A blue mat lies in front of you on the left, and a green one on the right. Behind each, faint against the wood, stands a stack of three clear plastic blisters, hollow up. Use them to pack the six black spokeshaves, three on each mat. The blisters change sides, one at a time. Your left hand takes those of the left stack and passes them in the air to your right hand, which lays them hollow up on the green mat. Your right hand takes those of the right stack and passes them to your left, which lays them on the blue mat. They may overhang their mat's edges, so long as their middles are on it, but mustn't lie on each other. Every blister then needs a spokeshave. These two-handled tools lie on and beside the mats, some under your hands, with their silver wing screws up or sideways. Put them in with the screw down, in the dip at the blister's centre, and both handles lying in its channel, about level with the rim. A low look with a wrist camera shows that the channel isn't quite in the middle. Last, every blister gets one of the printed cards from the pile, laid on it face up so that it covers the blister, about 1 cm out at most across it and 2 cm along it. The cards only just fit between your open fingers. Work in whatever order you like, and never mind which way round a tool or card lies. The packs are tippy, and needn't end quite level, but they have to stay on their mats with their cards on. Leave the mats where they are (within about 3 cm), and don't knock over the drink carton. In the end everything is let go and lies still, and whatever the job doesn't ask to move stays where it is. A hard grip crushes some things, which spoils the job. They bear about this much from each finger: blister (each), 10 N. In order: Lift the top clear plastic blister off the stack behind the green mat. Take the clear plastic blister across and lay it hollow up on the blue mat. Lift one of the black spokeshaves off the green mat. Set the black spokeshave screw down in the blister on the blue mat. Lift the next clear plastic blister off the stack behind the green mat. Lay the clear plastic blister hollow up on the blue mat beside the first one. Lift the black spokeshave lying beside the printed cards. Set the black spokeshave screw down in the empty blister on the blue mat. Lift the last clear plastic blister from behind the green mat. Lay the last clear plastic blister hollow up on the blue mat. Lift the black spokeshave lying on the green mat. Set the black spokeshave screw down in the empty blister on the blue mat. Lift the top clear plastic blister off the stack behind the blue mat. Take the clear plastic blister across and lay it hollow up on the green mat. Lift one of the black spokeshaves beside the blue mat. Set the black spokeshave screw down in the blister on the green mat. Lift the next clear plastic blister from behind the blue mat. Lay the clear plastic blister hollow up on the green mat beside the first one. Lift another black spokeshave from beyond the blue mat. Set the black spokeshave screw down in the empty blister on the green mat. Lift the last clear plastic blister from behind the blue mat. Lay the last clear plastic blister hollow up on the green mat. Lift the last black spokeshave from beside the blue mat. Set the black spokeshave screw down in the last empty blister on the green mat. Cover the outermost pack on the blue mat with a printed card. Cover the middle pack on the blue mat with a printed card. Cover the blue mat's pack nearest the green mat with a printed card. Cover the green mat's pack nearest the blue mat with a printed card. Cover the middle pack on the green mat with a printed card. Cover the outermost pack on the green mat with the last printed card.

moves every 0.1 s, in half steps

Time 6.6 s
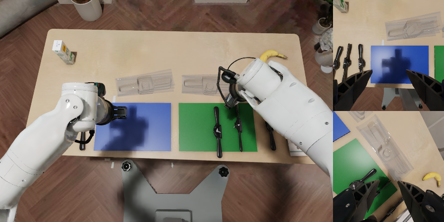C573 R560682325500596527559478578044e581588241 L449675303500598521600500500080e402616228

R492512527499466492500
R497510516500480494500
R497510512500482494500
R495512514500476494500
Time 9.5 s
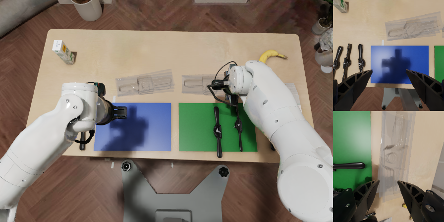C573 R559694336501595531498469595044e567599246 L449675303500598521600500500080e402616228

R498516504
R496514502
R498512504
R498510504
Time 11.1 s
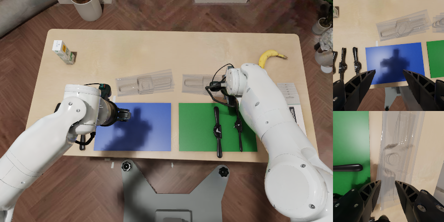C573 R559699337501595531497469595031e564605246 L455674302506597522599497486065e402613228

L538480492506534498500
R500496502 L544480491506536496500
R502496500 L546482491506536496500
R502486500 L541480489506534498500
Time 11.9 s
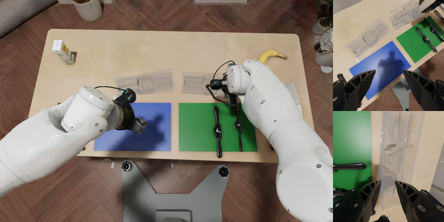C573 R558692336501595531497469595031e567597246 L473666298524595522579494439065e402592230

R474470474501500508500 L543480489506536496500
R470480464501502508500 L545482489506536496500
R463484460501502510500 L545482487504534498500e517472511
R463488456499500510500 L545482489504534496500e521464513
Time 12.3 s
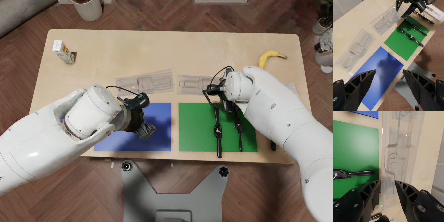C573 R552689328496595531500469595031e573588243 L483663295533593517560493420065e405588231

R465486458499500510500 L542482493506536496500
R463488456501500510500e535480484 L534486494506534498500
R463488456501500510500e537484484 L530488494506534498500
R461490456499500510500 L520490497506534496500e518470505
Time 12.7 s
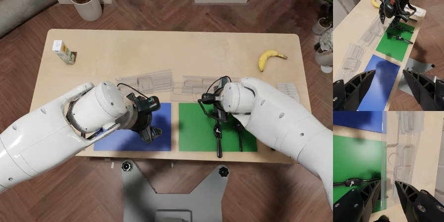C573 R545687320490595531502469595031e579584240 L490660293540591511537495407065e408584233

R463488458499500510500 L512494499506534496500e516470505
R463488456501500510500 L506496502506534498500
R463488456501502510500 L508496499506534496500
R463488454499500510500 L506496500506534496500
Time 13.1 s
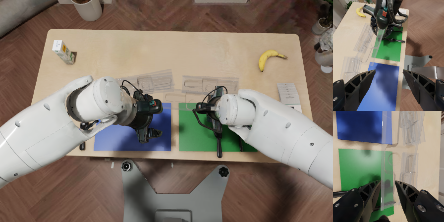C573 R537685311484594531505469595031e584581237 L493659293546589504511498401065e411580234

R463488456499500508500 L506498500504534496500
R463488458501500508500 L504500502502518498500
R461490456501500510500e527506486
R463490454499500510500e529508486
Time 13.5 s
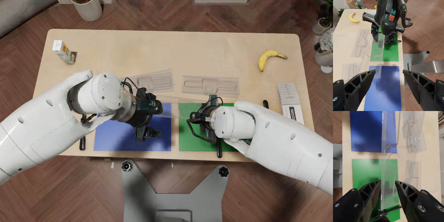C573 R530683303479593531507469595031e588580235 L493658293547588500500500400065e412580235

R463492454499500510500
R465494456499500510500
R470494462499500508500
R478496473
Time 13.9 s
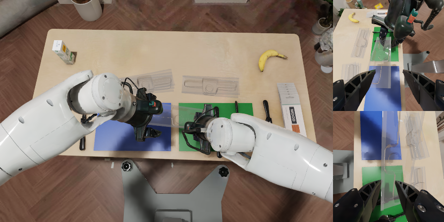C573 R524682295474591531509470595031e592581233 L493658293547588500500500400065e412580235

R481496477500500504500
R483496479500500506500
R487496481
R491498489
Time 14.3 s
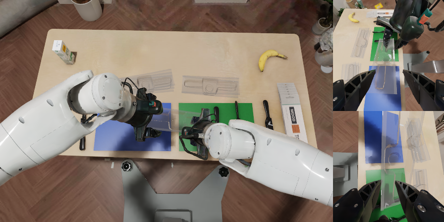C573 R521681292471591531510470595031e593581232 L493658293547588500500500400065e412580236

R491498491
R489498489498502502500
R489498487
R491498489500500504500
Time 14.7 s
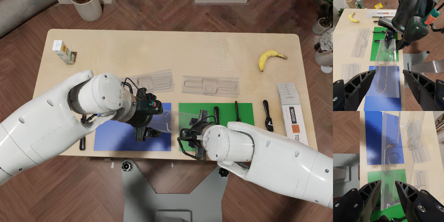C573 R520681290471590531511471595031e593581232 L493658293547588500500500400065e412580236

R491500489
R491500491
R494500492
R496502494
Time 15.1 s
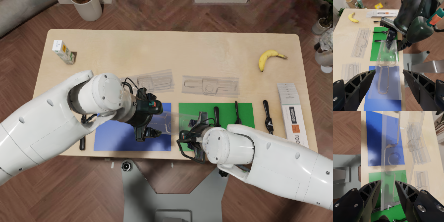C573 R519680289470590532511470595031e594582232 L493658293547588500500500400065e412580236

R498502496
R498502496
R498502496
R498502496
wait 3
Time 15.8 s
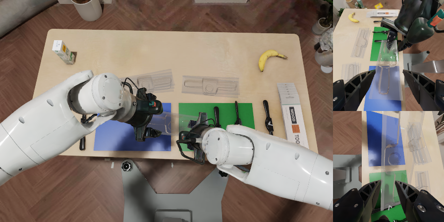C573 R519681289470590531511471595031e594582232 L493658293547588500500500400065e412580236

L500502496500502502481
L499506492500502502481
L499514484500502504490
L497520482500504504500
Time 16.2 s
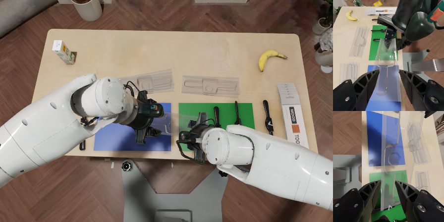C573 R519681289470590531511471595031e594582232 L493661291545589499498500400046e412580236

L497522484
L495520490500502502500
L495516492
L496512496
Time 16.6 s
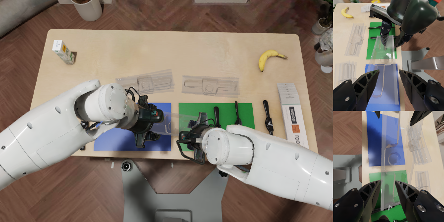C573 R519681289470590531511471595031e594582232 L492664289544590499497500400046e412581236

L496512498
L496512498
L496510498
L496508498
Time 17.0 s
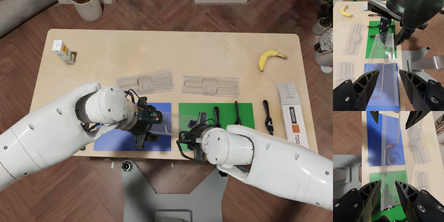C573 R519681289470590531511471595031e594582232 L491667289544590499497500400046e412581236

L496508500
L496504500
hold
hold
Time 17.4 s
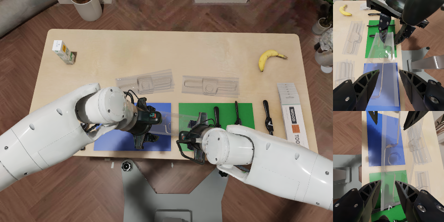C573 R519681289470590531511471595031e594582232 L491668289544590499497500400046e412582236

hold
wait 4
L500500500500500500483
L500500500500500500483
L500500500500500500491
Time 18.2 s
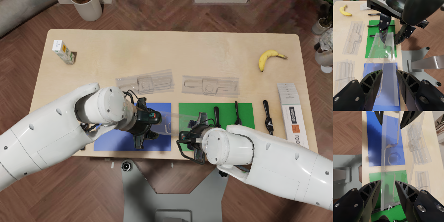C573 R519681289470590531511471595031e594582232 L491668289544590499497500400031e411582235

hold
hold
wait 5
R500500500500500500512
R500500500500500500512
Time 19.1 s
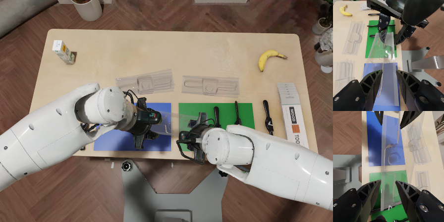C573 R519681289470590531511471595037e594582232 L491668289544590499497500400031e411582235

R500500500500500500508
hold
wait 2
R502494498
R504488498
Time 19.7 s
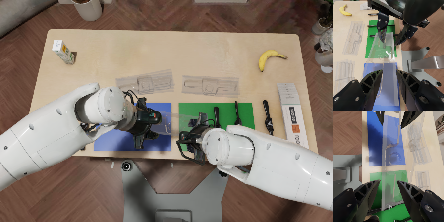C573 R519680288470590531511471595042e594582231 L491668289544590499497500400031e411582235

R512478495500504502500
R518470493500506502500 L498500500
R526476496498514502500 L488496501
R530484500498522504500 L480492501
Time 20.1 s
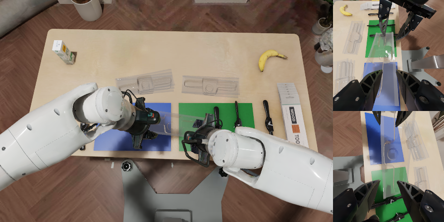C573 R523676287471590532519473594042e598581228 L489667289544590498497500400031e410582235

R532504506496530504500 L476490500500494498500
R533520508494534506500 L476492498502490498500
R535532508494536506500 L486500493504480496500
R537534510494536506500 L497506490504474496500
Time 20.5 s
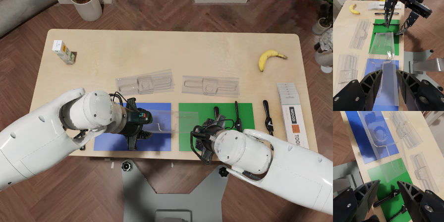C573 R530680288475590536543477587042e602585226 L485666289545589506508502400031e405583230

R535532510494536506500 L509514485504470494500
R537532510494536506500 L517516485505468492500
R537532508494534506500 L517520479505468492500
R535532508494536506500 L519520479505468492500
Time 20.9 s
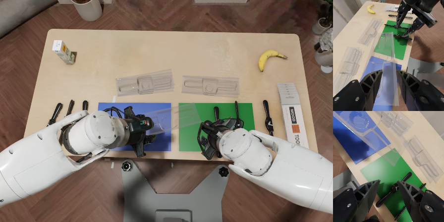C573 R537686290481591538565483574042e604591225 L487669288546586522533507406031e400588226

R535530510494536506500 L519520479504466494500
R535532510494536506500 L517520479504466494500
R535530510494536504500 L517520479505468492500e490540493
R533530510494536504500 L519520479505468492500e494540498
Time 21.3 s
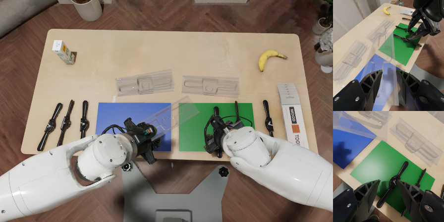C573 R544692292488592538583488554042e605595225 L490673286542582539557509418031e398594224

R529526510496534506500 L521522479503468492500
R524522506496534506500 L519520479503468492500
R520516505494536506500 L519520479503468492500
R514512505494536506500 L521522479504468494500
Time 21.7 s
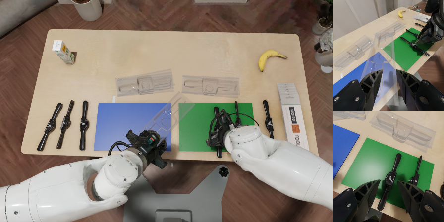C573 R549696293493593537595494531042e605599225 L492676284535578553577508437031e400600227

R508508505496536504500 L521524479506468494500
R504508504496534504500e496522504 L521524477505468492500
R504506504494534506500e496524504 L521532477503466492500
R506510502495536508500 L521538477504468494500
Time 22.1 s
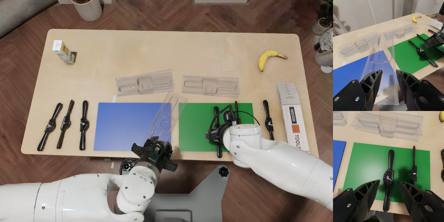C573 R551697293499594535600499505042e604602226 L495681281523573565591507460031e407607234

R504506504498520504500 L521546477504470494500e550566533
L519544481504472494500e548566525
L515536483500480494500
L513526487500482496500
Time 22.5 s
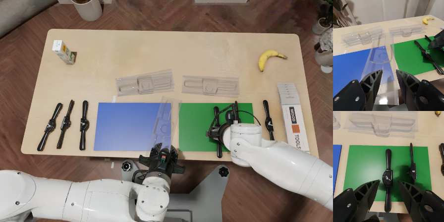C573 R551698293500594534600500500042e604603226 L498688278513570570597504478031e416617239

L508522494504480496500
L511522491504484496500
L505516492500492498500
L506512494500492498500
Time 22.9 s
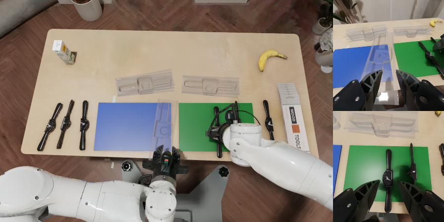C573 R551698293500594534600500500042e604603227 L499691277507568573599502488031e421622241

L506512496502486498500e531508514
L508510494502490498500e527500514
L506508496500494500500
L502508498500494500500
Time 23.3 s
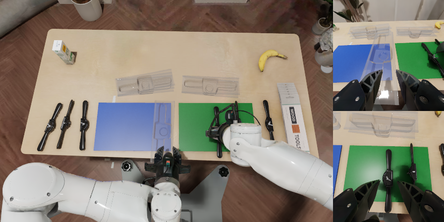C573 R551698293500594534600500500042e604603227 L500693277503567574600501495031e426623243

L504510496500494498500
L504510496502492498500
L504506496e517498509
L504502498
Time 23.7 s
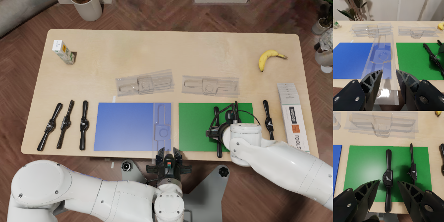C573 R551698293500594534600500500042e604603227 L500695276500567575600500500031e429623245

hold
Le496508496
Le496508494
Le496508494
R500502504 L500506500
R501504510 L500510500
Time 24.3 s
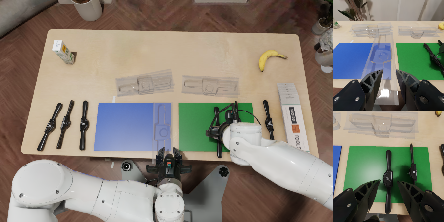C573 R551698294500594534600500500042e603603227 L500695276500567574600500500031e430623245

R499512518 L502520500
R500518526 L502528500
R498524534 L500530500500500502500e516502507
R499526540 L500530500e520500507
